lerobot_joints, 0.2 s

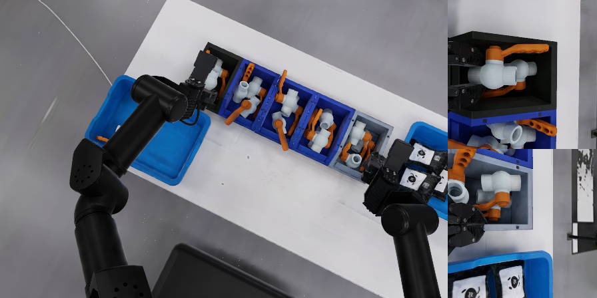R joints -50 -29 55 -72 -85 40 -42, 621 -171 70, 58 1 -82, 2 -100 0, 3. L joints -49 43 -46 -63 76 56 20, 584 369 52, 44 1 -90, 2 -100 0, 29. Camera 210 125 1410, 17 8 -98, 45 -89 0
{"right_j1.pos": -49.8, "right_j2.pos": -29.0, "right_j3.pos": 55.5, "right_j4.pos": -71.5, "right_j5.pos": -84.9, "right_j6.pos": 40.2, "right_j7.pos": -42.4, "right_grip.pos": 3, "left_j1.pos": -49.4, "left_j2.pos": 42.7, "left_j3.pos": -46.4, "left_j4.pos": -63.5, "left_j5.pos": 75.8, "left_j6.pos": 56.0, "left_j7.pos": 19.7, "left_grip.pos": 27}

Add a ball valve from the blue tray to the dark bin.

{"right_j1.pos": -49.7, "right_j2.pos": -29.0, "right_j3.pos": 55.6, "right_j4.pos": -71.5, "right_j5.pos": -84.9, "right_j6.pos": 40.3, "right_j7.pos": -42.4, "right_grip.pos": 0, "left_j1.pos": -49.3, "left_j2.pos": 42.1, "left_j3.pos": -47.0, "left_j4.pos": -62.2, "left_j5.pos": 74.9, "left_j6.pos": 55.0, "left_j7.pos": 18.7, "left_grip.pos": 0}
